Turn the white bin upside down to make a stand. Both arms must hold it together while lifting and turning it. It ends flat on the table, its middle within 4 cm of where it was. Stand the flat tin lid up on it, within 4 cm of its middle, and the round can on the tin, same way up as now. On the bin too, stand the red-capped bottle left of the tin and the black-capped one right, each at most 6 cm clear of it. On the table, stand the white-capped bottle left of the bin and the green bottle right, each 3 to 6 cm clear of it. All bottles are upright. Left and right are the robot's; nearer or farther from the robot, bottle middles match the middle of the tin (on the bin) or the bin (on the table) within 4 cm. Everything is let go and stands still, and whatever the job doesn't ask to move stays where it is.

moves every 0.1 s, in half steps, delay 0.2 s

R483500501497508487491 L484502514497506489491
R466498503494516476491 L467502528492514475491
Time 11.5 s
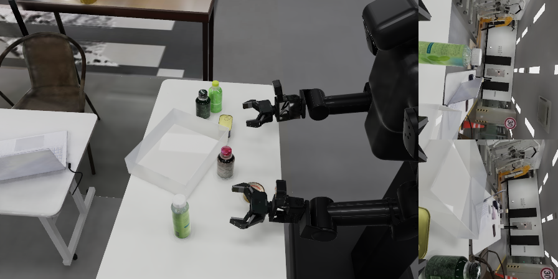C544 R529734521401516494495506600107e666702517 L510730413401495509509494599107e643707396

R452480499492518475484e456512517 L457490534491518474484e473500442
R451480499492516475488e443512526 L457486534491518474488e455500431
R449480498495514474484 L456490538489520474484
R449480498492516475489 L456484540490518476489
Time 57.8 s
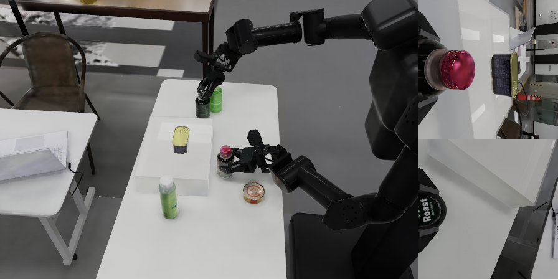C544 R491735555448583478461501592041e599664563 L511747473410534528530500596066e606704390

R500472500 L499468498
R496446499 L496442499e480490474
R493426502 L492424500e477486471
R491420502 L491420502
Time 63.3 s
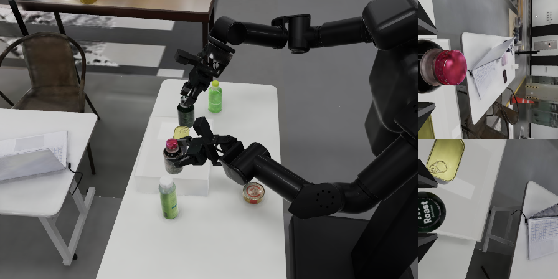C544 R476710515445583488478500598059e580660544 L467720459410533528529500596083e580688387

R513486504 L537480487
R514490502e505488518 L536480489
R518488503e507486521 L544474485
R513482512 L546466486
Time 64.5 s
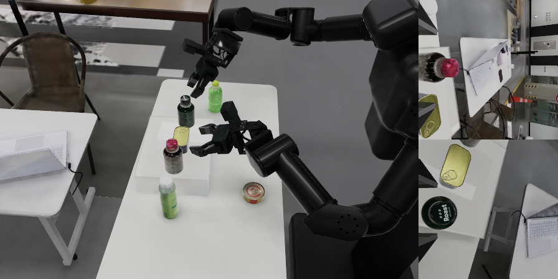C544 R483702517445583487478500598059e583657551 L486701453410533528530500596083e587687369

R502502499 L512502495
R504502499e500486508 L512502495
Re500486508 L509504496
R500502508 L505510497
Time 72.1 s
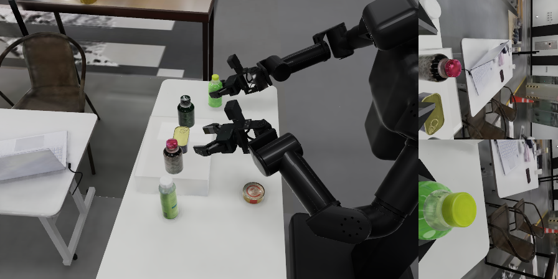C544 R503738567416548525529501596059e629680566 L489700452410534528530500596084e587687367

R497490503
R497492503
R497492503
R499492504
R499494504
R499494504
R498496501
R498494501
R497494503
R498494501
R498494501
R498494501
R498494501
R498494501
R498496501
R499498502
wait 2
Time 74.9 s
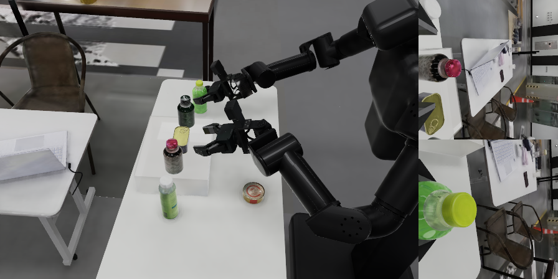C544 R484738554416547526530500595058e613685554 L489700452410534528530500596084e587687367

R480542482
R491548487
R497536489
R497516495500500500507
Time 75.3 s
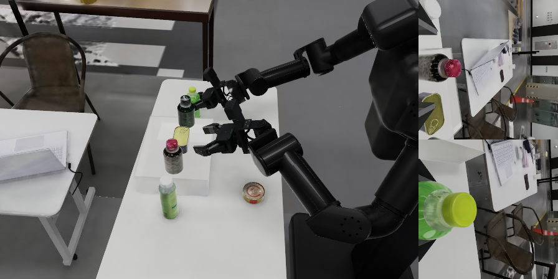C544 R478743550416547526530500596058e606687547 L489700452410534528530500596084e587687367

R497508495
R500506494500498500514
R500506494
R502506494501500498520
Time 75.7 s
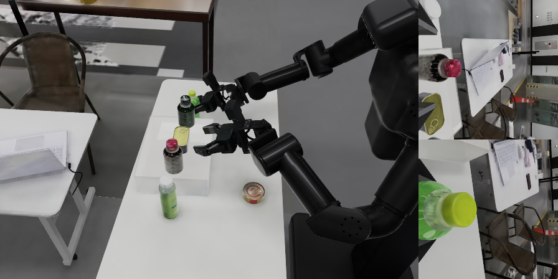C544 R478746550416547526530501595060e604687544 L489700452410534528530500596084e587687367

R504506495501500498513
R513498491501498498508
R522490488
R543474487
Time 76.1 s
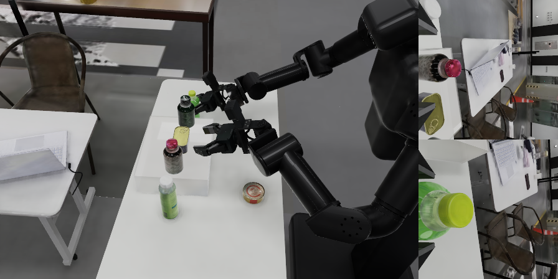C544 R478745549415546526530501595080e605687545 L489700452410534528530500596084e587687367

R557460483
R559458483
R556464485e553502532
R543478489e540504520
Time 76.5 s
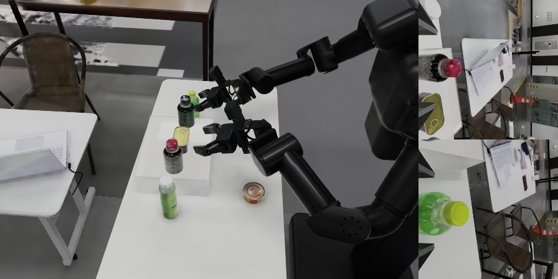C544 R485737547415546526530501595081e612687552 L489700452410534528530500596084e587687367

R531490492
R518502495
R509508496
R507512498
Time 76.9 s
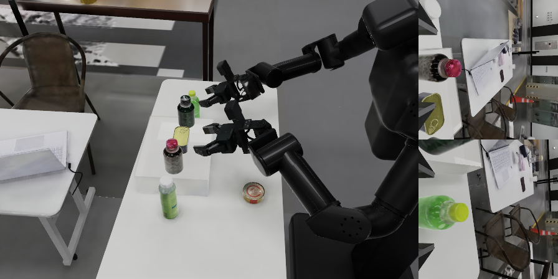C544 R491731545415546526529501596081e619687556 L489700452410534528530500596084e587687367

R507512498
R505510497
R505510497
R505510497
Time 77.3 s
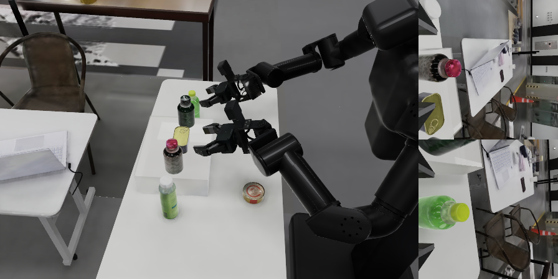C544 R492731545415546526529500596081e619687556 L489700452410534528530500596084e587687367

R505508497
R505508497
R504510499
R504510499
R504510499
R504510499
R504510499
R504510499
R504510499
R502508499
R502506499
R501502498
R501502496
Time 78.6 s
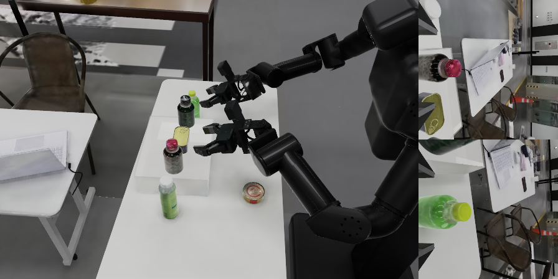C544 R492731545416547526529500596081e619687556 L489700452410534528530500596084e588687367

R501502496
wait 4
R516506471499496498500 L506500487
R530510446499492496500 L511502476501498498500
R532512447500492494500 L512502472
R531512448500492494500 L512500472
R535510443501490496500 L514502466500496500500
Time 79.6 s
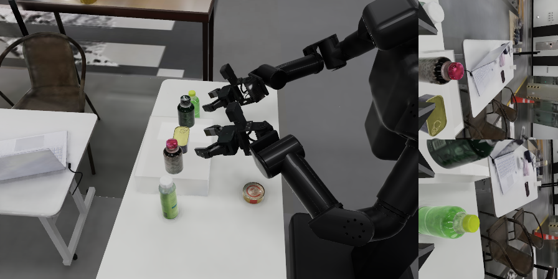C544 R496733538416549523526500596081e621687556 L490700449410535527529500596084e589687365

R539512434500490494500 L515502463
R526510458499494496500 L511502476
R525508457499494496506 L511502474
R530510446501492496506 L516502471501498498500
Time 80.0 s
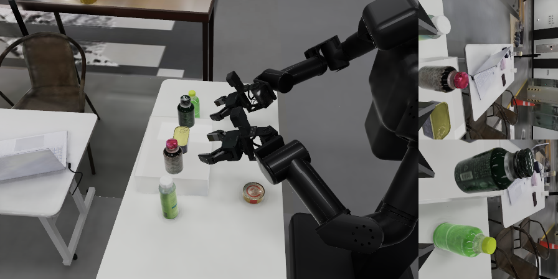C544 R502735527417552518521499598081e623689556 L493701443410535526528500596084e592686360

R536512429500488494505 L517502463
R526508453499492496500 L511500474
R525506455499494498500 L510502472500496500500
R532508445499492496500 L515502469
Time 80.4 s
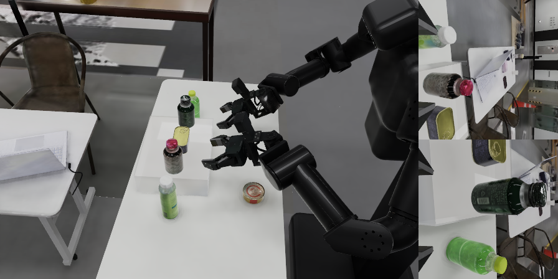C544 R507736518417555514516498599086e625690555 L495701439410536525527500596084e595685356

R538512430500488494500 L517502463501498498500
R524508453499492496500e509514482 L511502474
R523508455499494496505e510516480 L511500474500498500500
R530508446499494496505 L516502471501498498500
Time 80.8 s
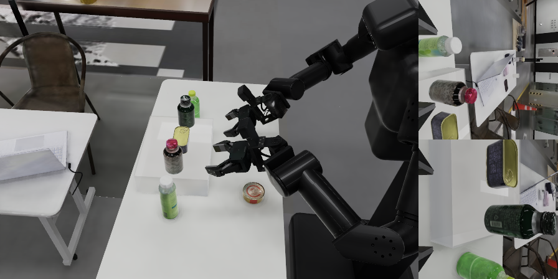C544 R514738507419557509509498600087e626691553 L498702432410537523525500597084e598683351

R538510432499490496500 L517504463499496498500
R526508453499492496500 L511500474
R526508453499492496500 L511500476
R528506445499492496500 L515500469500498500500
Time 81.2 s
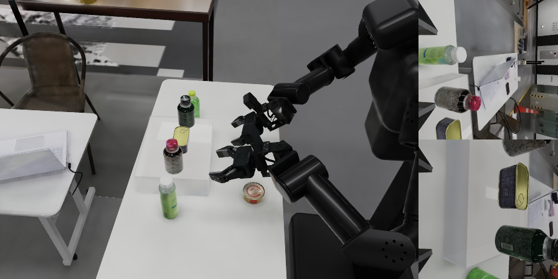C544 R519740497420560505505498600091e627694550 L500702427410538522524500597084e601681347

R536508429497490495500 L517504461e528488475
R524506453499494498500 L513504477e521494485
R526508453499494496505 L513504477501498498500
R530508446500492494505 L514500473
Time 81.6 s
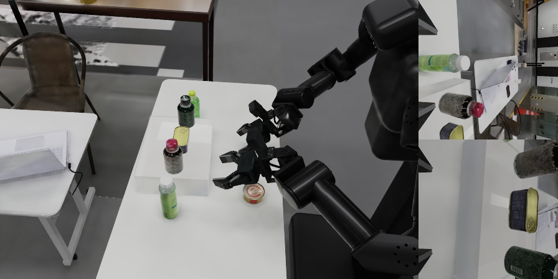C544 R525741486422563500499498600091e627696547 L503703421410538521522500597084e605678343

R538508432500490494500 L514500466500496500500
R524506453499492498500 L510502478
R524506453499492498500 L512502480
R530508446499492496500 L512500479501498498500
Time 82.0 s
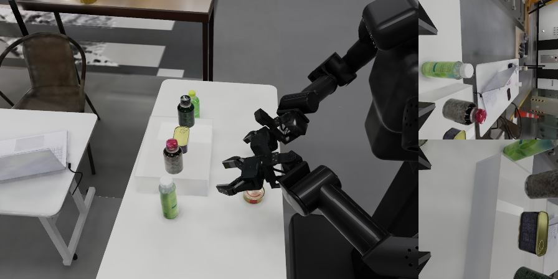C544 R531743476425566496493498600096e627698543 L505703416410538519521500598084e609675339

R538510432500490494500e506518462 L514502473
R526506453499494496500e508514471 L509500482
R526506453497494497500 L509502484
R530508446499492496500 L509500482
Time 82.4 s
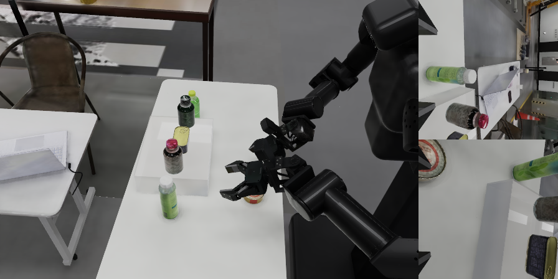C544 R537745467427568492488498599096e628700538 L507703412410539518520499598084e611672336

R534510439500492494500 L510500480498498499500
R520506458499494496500 L508500488
R515506467499496498506 L505500491
R514506471501496498506 L505498489
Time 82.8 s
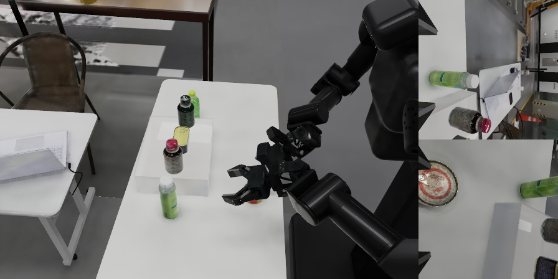C544 R543746456430570488483500598096e628702533 L509704409410539517519500598084e613669334

R517506469501496498505 L505500489
R513506477501496498500 L505500491
R509504482 L504500493501498498500
R506502487 L503498497
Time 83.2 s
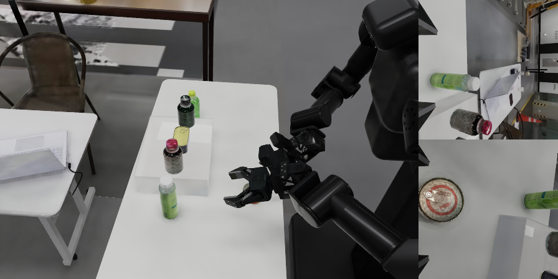C544 R546747450431571486480500598101e628703529 L510704407410539517519500598084e614667333

R501506490500498500500 L503496497
R496510491 L504498495
R494510490 L504498493
R493508488 L504498493
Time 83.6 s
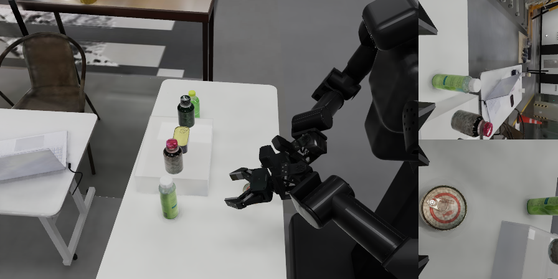C544 R547748447432572485478500598101e628703528 L511704406410540516518500598084e614666332

R494506490498500499500e484496500 L504498495
R495502496e484496504
R495500505
R497502503
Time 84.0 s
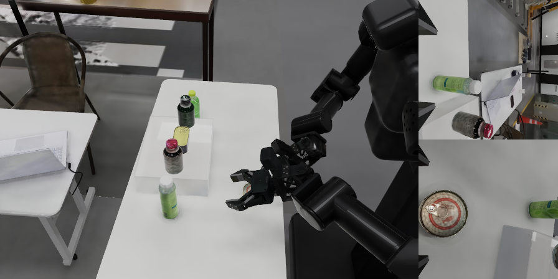C544 R547750445433572484478501598101e626703527 L511704404410540516518500598084e614665331

hold
hold
hold
hold
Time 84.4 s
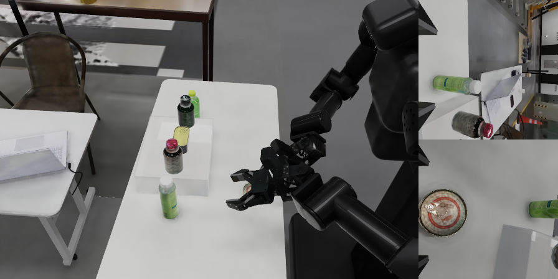C544 R546750445432572484478501598101e625703527 L511704404410540516518500598084e615665331

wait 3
R480518498
R460536495
R454542493
R459538491
R467532491
R473524492
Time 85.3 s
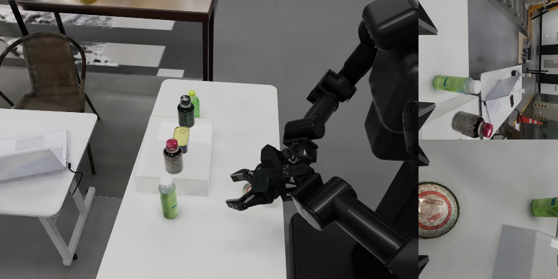C544 R539757444432572484478501598101e622703524 L511704404410540516518500598084e615664331

R485514496500500500460e476494495
R492506498500500500460e481492503
R496502501502498501460
R499502504502500499460
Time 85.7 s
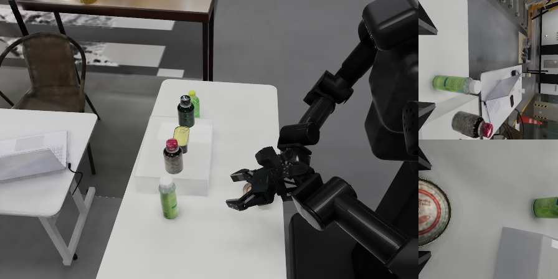C544 R535761443432572484478501598095e619702521 L511704404410540516518500598084e615664331

R501500502501500498460
R501500502500500500460
R502486501
R502472501e486492515
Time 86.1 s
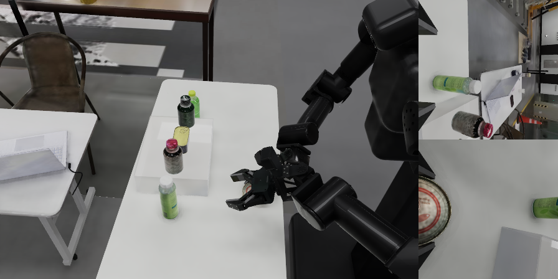C544 R534761443432572484478501598078e617702522 L511704404410540516518500598084e615664331

R500448500e481490517
R493432502
R494430500
R496436501
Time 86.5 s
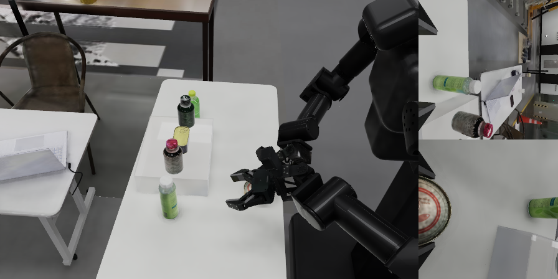C544 R535755443433572484478500598078e615701524 L511704404410540516518500598084e615664331

R496452501
R496466501
R498484501
R498492501
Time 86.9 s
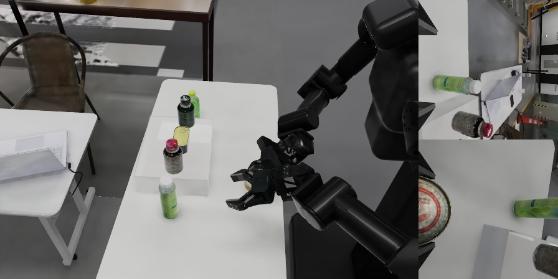C544 R535744443432572484478501597078e613700525 L511704404410540516518500598084e615664331

R499498502
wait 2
R472478519500502500490
R442456536500504500490
R424450547501506502490
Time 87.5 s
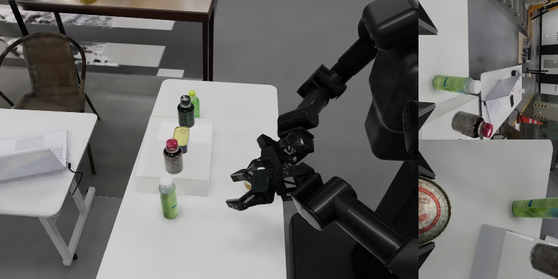C544 R534743443433572484478501597078e612699526 L511704404410540516518500598084e615664331

R431462545501506502490
R438472543500506500490
R459480528
R458478532499504502490
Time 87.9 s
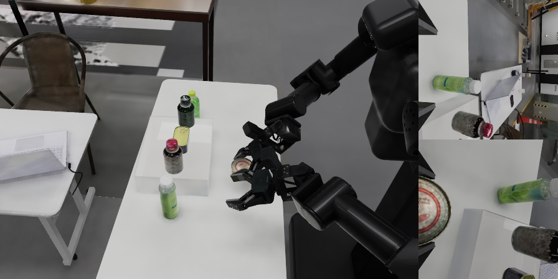C544 R522735451432572486481501598078e606696528 L511704404410540516518500598084e615664331

R454478537e471476521
R440470550502506501490e464470523
R457478536
R458478532
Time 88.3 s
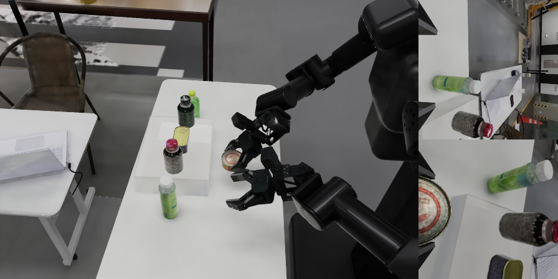C544 R515732456432573487482502598078e602693530 L511704404410540516518500598084e615664331

R454480537500504500490
R438470549501508502490
R460480530
R458482530
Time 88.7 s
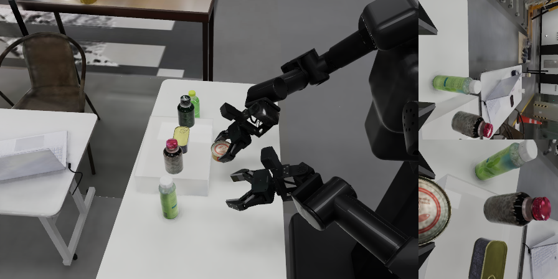C544 R505727465432572490486500599078e597688533 L511704404410540516518500598084e615664331

R451482534498502499490
R435474548500506500490
R458482532
R458484525499504502490
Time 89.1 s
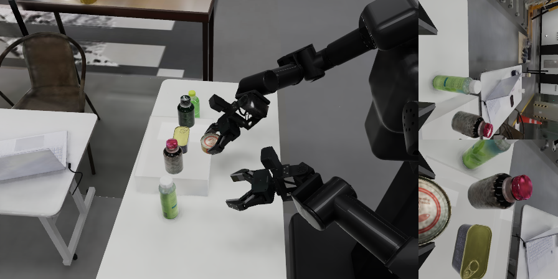C544 R497725470431572491487501599078e593685533 L511704404410540516518500598084e615664331

R447486527500504500490
R433480537502506501490
R454480522
R456484523499504502490
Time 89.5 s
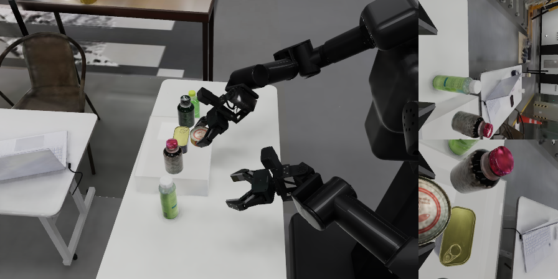C544 R486722478432573493491500600078e588679533 L511704404410540516518500598084e615664331

R447488527
R441484531500504500490e467456493
R452502524
R462524518501504502490
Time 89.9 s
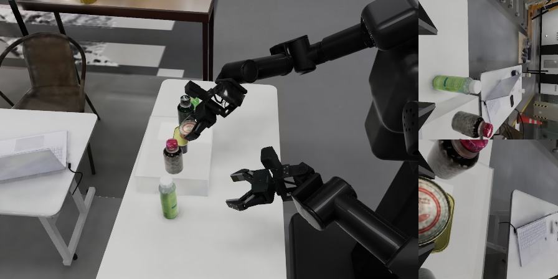C544 R476720483431572495493501600078e583674531 L511704404410540516518500598084e615664331

R481536509
R497536497
R501522496498498499507
R503514497
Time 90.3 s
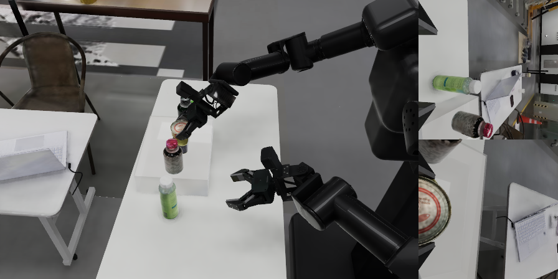C544 R470724487430572497495500600078e580671529 L511704404410540516518500598084e615664331

R500504500500500500514
hold
R500502500501500498516
R500502500501500498508e495490505
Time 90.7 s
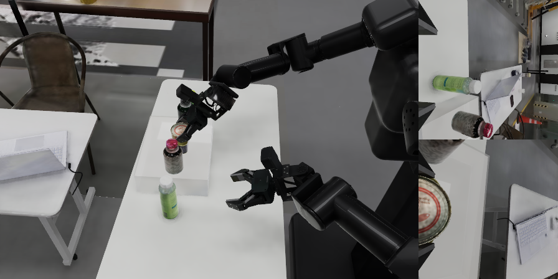C544 R470726486430572496495501600084e580671529 L511704404410540516518500598084e615664331

R509494498
R513486506
R538462504
R559444504
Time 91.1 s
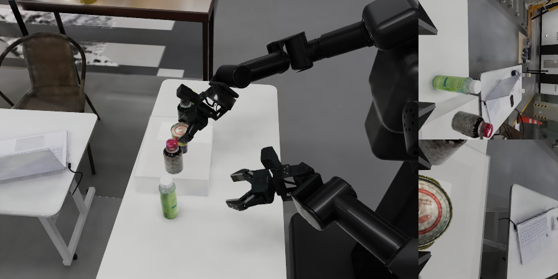C544 R471725486431572496495500600095e580671530 L511704404410540516518500598084e615664331

R565432506
R566434508
R561440505
R555448505
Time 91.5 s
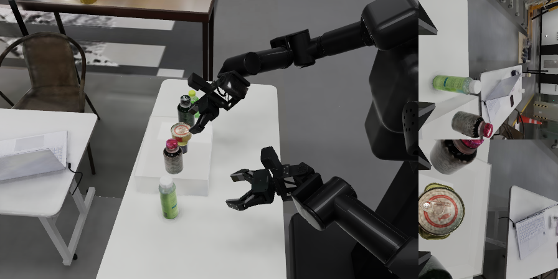C544 R482714487431572496495500600095e585672538 L511704404410540516518500598084e615664331

R532472503
R512492503
R504504501
hold
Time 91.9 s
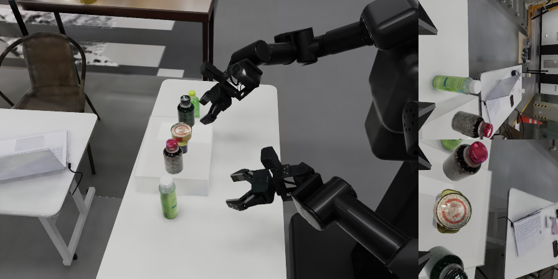C544 R490705487431572496495500600095e588673544 L511704404410540516518500598084e615664331

hold
hold
hold
hold
